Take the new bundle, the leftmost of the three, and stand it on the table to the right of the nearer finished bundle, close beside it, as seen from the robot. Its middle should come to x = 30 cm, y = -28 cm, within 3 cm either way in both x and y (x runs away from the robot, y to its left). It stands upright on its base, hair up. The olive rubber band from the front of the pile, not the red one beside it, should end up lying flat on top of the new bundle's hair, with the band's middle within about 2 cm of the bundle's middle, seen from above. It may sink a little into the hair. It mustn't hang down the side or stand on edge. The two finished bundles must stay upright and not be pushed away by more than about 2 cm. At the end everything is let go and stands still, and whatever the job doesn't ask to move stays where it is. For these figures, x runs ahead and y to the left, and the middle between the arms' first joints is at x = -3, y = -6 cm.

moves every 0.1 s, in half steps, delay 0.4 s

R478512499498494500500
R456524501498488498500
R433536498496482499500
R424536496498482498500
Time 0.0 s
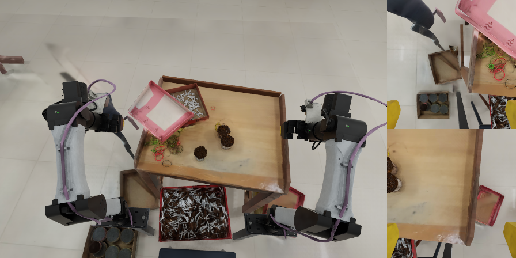C560 R599667344502588548600501495094 L422668353505590543600498493094

R424532496502484498500
R451518498504490497500
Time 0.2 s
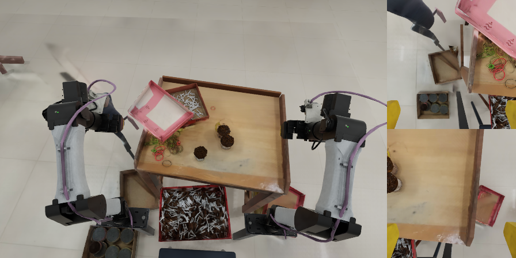C560 R598668344501588547600501497094 L422668353505590543600498493094

R452520501504492497500
R448522502502490498500
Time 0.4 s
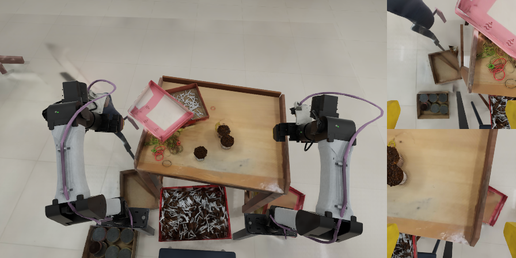C560 R592672344498590544600501504094 L422668353505590543600498493094

R429534501500484498500
R447524500500490500500
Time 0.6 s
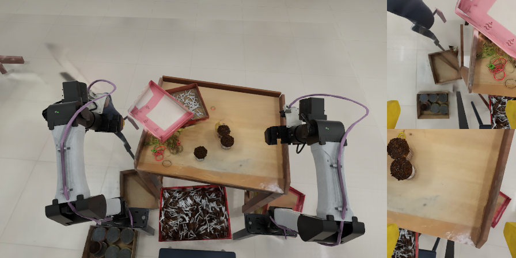C560 R585675343495590543599501510094 L422668353505590543600498493094

R449524500502490500500
R443526501502490498500
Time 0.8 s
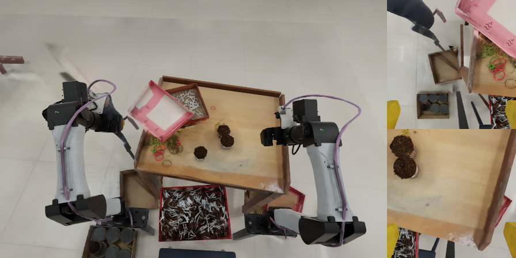C560 R582677343495590543599500513094 L422668353505590543600498493094

R427536499500484498500
R445526500500490500500
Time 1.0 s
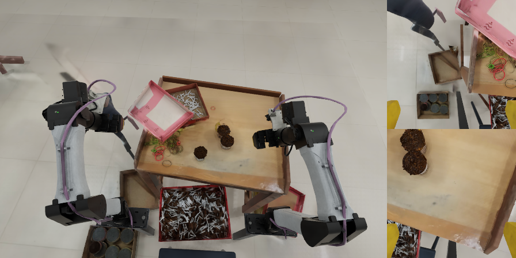C560 R575681343492591541598500520094 L422668353505590543600498493094

R448528506500490500500
R442534507500488498500
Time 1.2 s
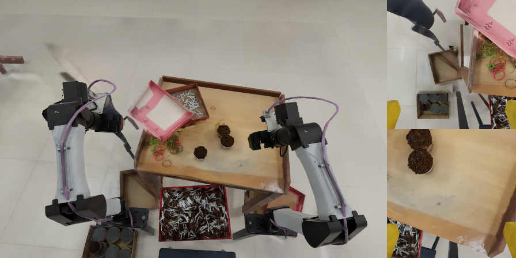C560 R571683343491591541597500523094 L422668353505590543600498493094

R426544503497484496500
R444536503498488498500
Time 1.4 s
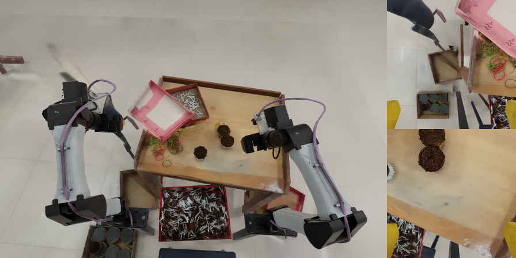C560 R565685342488591540596500529094 L422668353505590543600498493094

R446534504498490498500
R442534505500488498500
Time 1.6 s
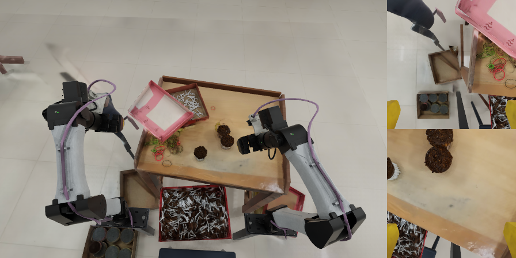C560 R561687343487591539595500532094 L422668353505590543600498493094

R424542504498482498500
R442536503498488498500
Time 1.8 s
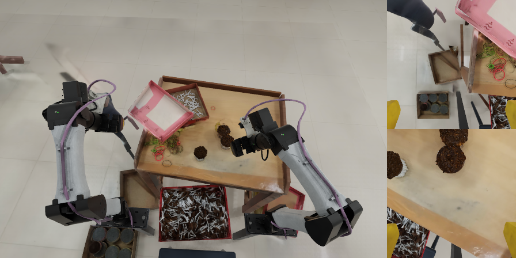C560 R555691342485592537592500538094 L422668353505590543600498493094

R444536505498488498500
R440536503498488498500
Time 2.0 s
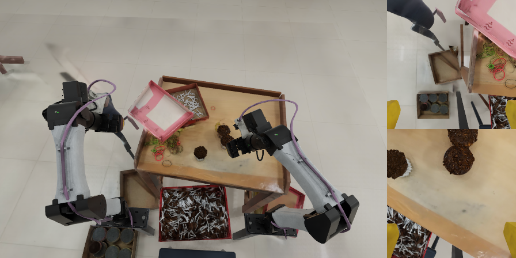C560 R551693343484592536591500541094 L422668353505590543600498493094

R425544502498484498500
R443538501498488498500
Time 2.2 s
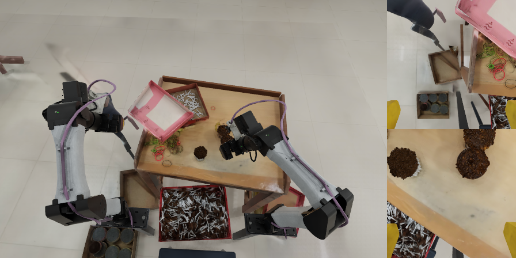C560 R545696342483592534589500546094 L422668353505590543600498493094

R446538504500490498500
R444542507500490498500
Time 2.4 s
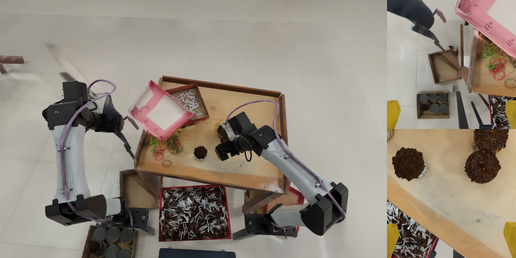C560 R541699343481593533587500549094 L422668353505590543600498493094

R438550506498488498500
R444552507498492498500
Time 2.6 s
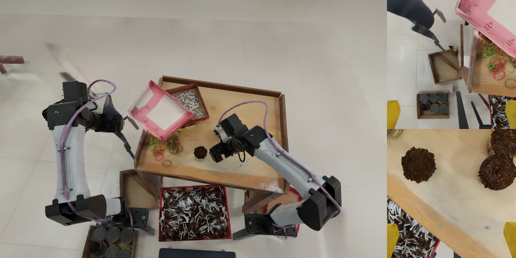C560 R535702342481593531584500554094 L422668353505590543600498493094

R455544509
R465534508
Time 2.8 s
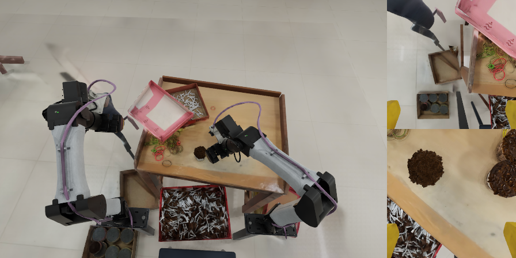C560 R531705343480593530583500556094 L422668353505590543600498493094

R471532507
R482526503
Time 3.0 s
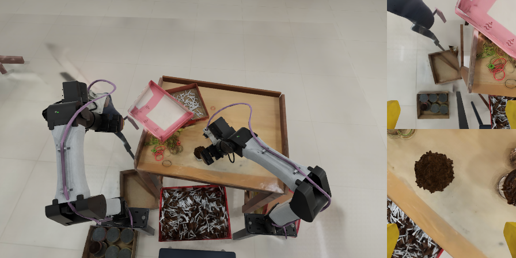C560 R526709343480594528580500559094 L422668353505590543600498493094

R486524502
R490524500
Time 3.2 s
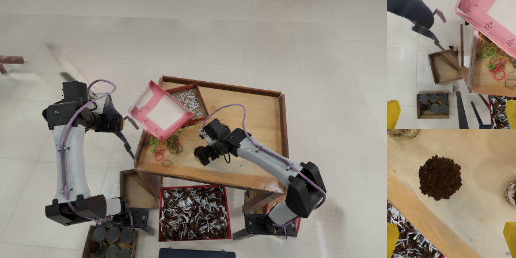C560 R523712344479594528580500560094 L422668353505590543600498493094

R490526500
R490528500
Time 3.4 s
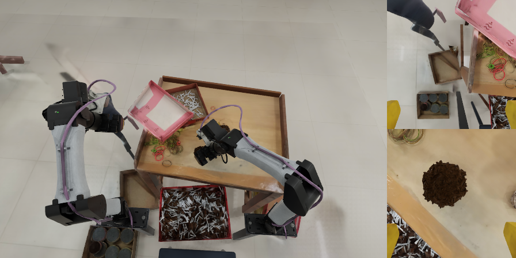C560 R521714345478593528580501560094 L422668353505590543600498493094

R490528500
R490526500
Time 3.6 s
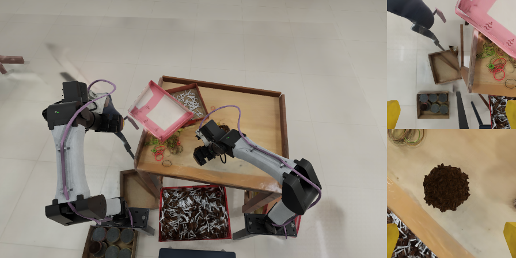C560 R520715345478593529580501560094 L422668353505590543600498493094

R493520497
R497516494
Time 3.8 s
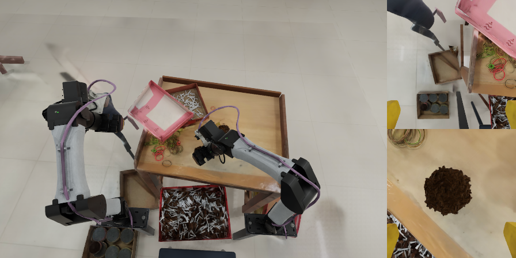C560 R519716345477593529580501560094 L422668353505590543600498493094

R501512494
R503514493
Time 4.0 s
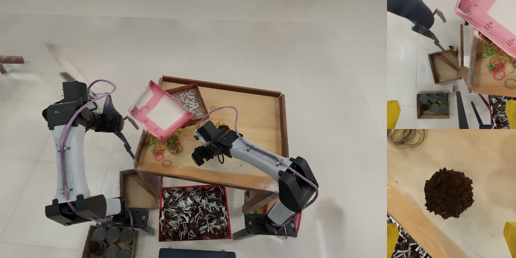C560 R518717346478593529580501560094 L422668353505590543600498493094

R503512493
R503512493
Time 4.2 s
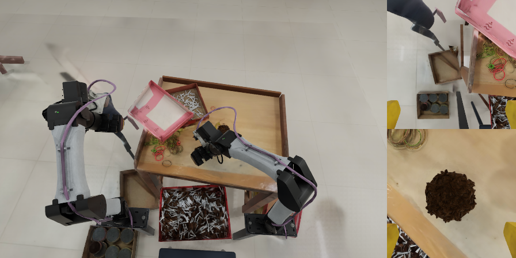C560 R517718346477593529580501560094 L422668353505590543600498493094

R501510496
R501510496
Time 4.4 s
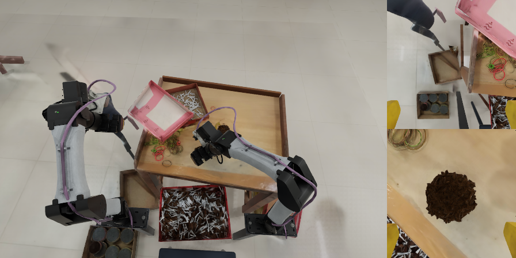C560 R517718346477593529580501560094 L422668353505590543600498493094

R504506497
R502502498
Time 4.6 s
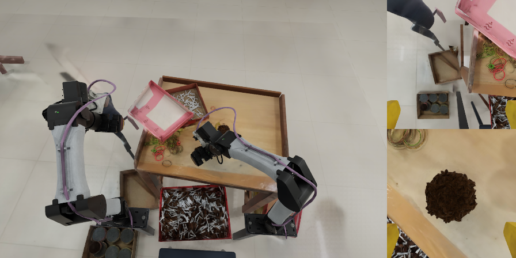C560 R517718346478593529580501560094 L422668353505590543600498493094

hold
hold
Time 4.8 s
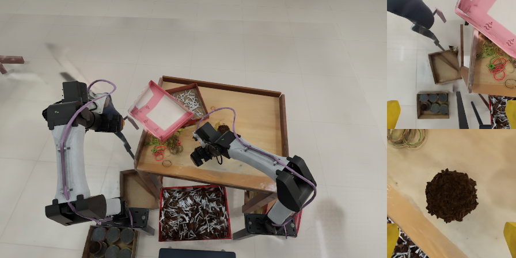C560 R517719346478593529580500560094 L422668353505590543600498493094

R495526505
R490548512
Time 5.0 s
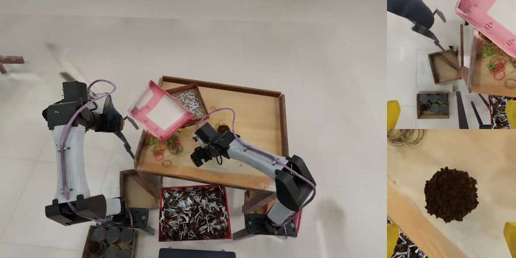C560 R517720345479594528580500560094 L422668353505590543600498493094

R492548511
R488546516
R483532521505498505500
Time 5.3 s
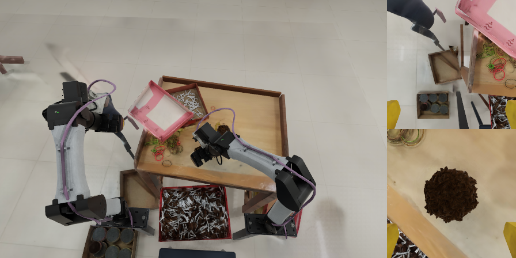C560 R517720346479594528580500560094 L422668353505590543600498493094

R480530525505498505500
R483532523505498505500
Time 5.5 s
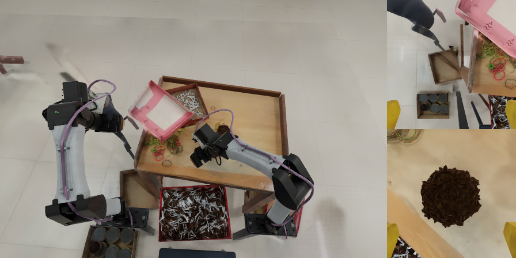C560 R517724346481594527580499560094 L422668353505590543600498493094

R487522518
R490516516
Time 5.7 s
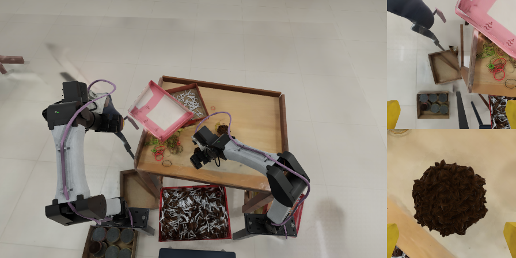C560 R517728346481595526580499560094 L422668353505590543600498493094

R490512516
R492514515
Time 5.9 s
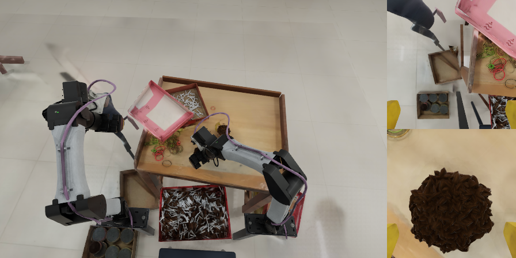C560 R516731347481594527580499560094 L422668353505590543600498493094

R494516513
R494516513
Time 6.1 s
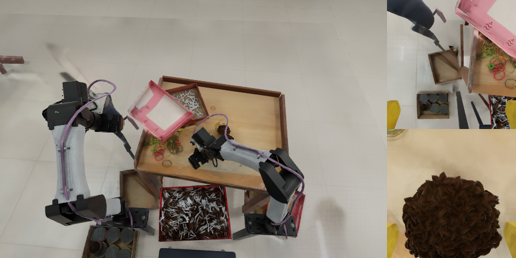C560 R515734348481594527580499560094 L422668353505590543600498493094

R494516513
R496510513
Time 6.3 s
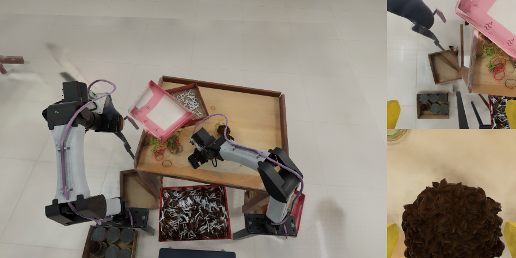C560 R515735348480594528580499560094 L422668353505590543600498493094

R498506510
R499500508
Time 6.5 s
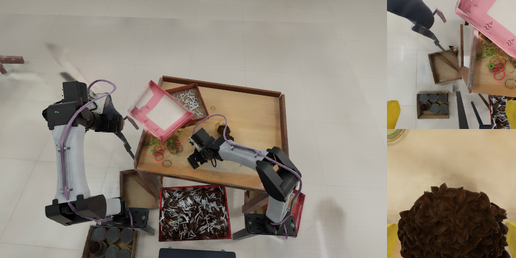C560 R514736349480594528580499560094 L422668353505590543600498493094

R499500508
R501500506
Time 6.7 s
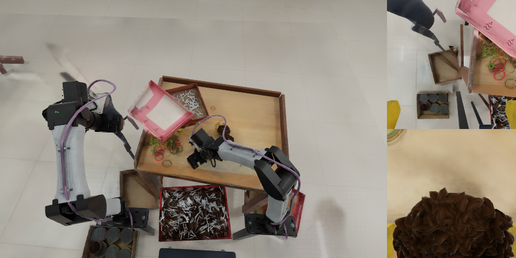C560 R514737349480594528580499560094 L422668353505590543600498493094

R501500506
hold
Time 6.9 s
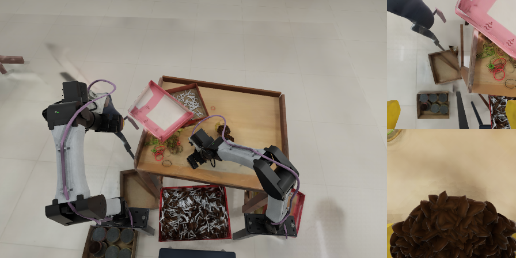C560 R513738349480594528580500560094 L422668353505590543600498493094

hold
hold
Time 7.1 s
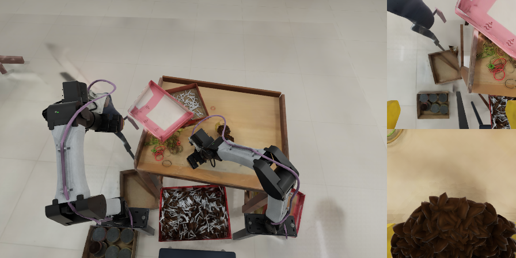C560 R513738350480594528580500560094 L422668353505590543600498493094

hold
hold
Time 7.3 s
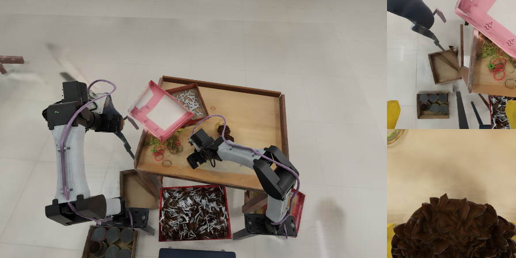C560 R513738350479594528580499560094 L422668353505590543600498493094

hold
hold
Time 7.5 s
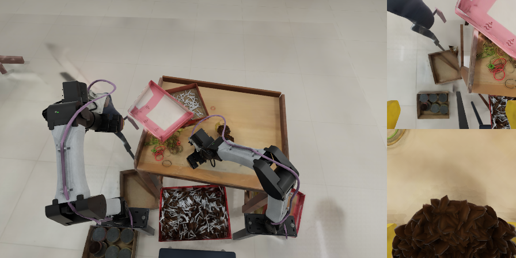C560 R513738350479593529580499561094 L422668353505590543600498493094

hold
R500500500500500500495
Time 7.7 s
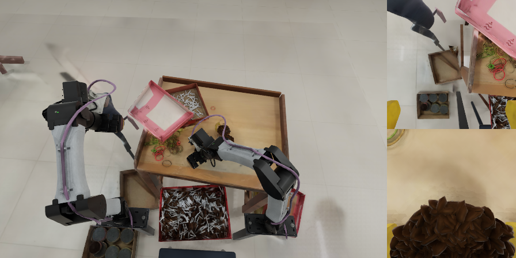C560 R513738350479593529580499561094 L422668353505590543600498493094

R502500500500500498495
R502500500500500498492
R500500500500500500492
R500500500500500500492
R500500500500500500492
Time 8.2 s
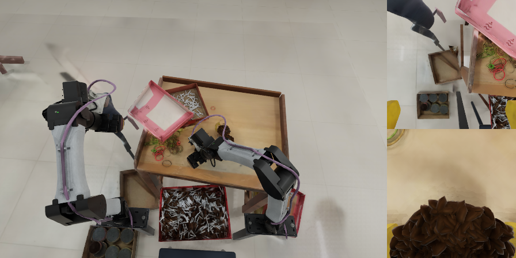C560 R513738350479593529579499561091 L422668353505590543600498493094

R500500500500500500492
R500500500500500500492
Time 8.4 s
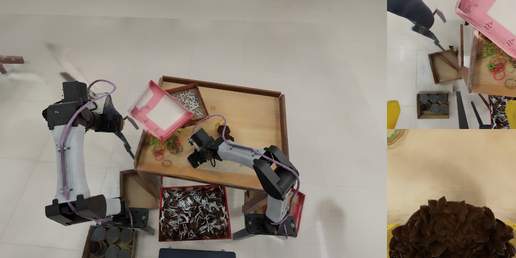C560 R513738350479594528579499561086 L422668353505590543600498493094

R500500500500500500492
R500500500500500500492
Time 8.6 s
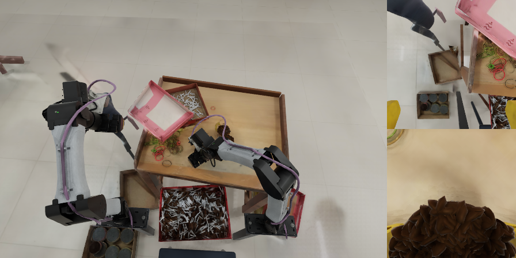C560 R513738350479594528579499561080 L422668353505590543600498493094

R500500500500500500492
R500500500500500500492
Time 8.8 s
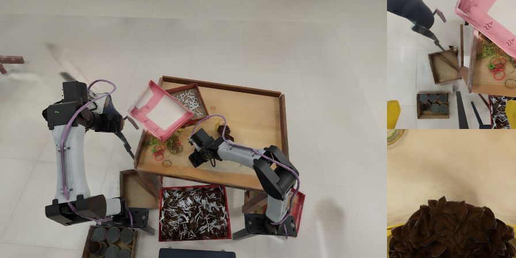C560 R513738350479594528579499561074 L422668353505590543600498493094

R500500500500500500492
R500500500500500500492
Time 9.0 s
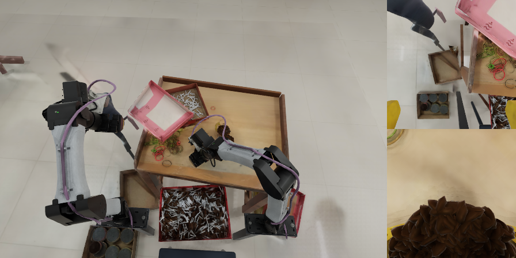C560 R513738350479594528579499561068 L422668353505590543600498493094

R500500500500500500492
R500500500500500500492
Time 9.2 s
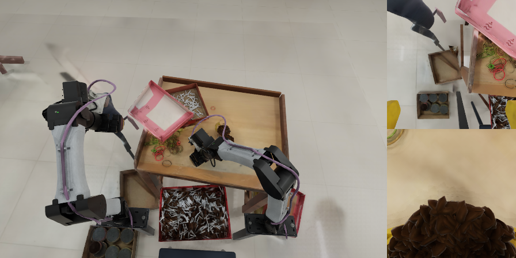C560 R513738350479594528579499561062 L422668353505590543600498493094

R500500500500500500492
R500500500500500500495
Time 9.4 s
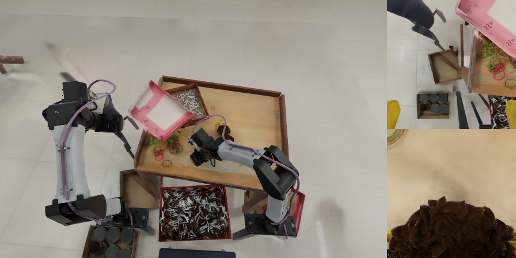C560 R513738350479594528579499561056 L422668353505590543600498493094

R500500500500500500506
hold
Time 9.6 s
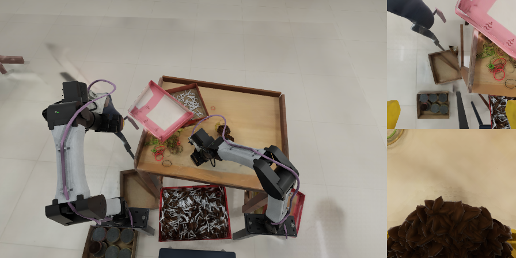C560 R513738350479594528579499561054 L422668353505590543600498493094

hold
hold
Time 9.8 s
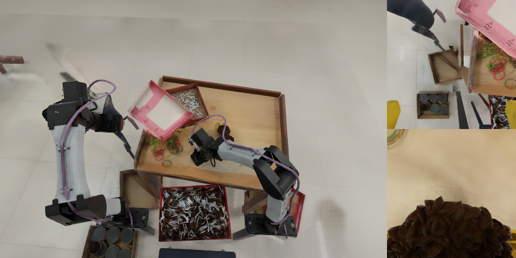C560 R513738350479594528579499561053 L422668353505590543600498493094

hold
R502478500
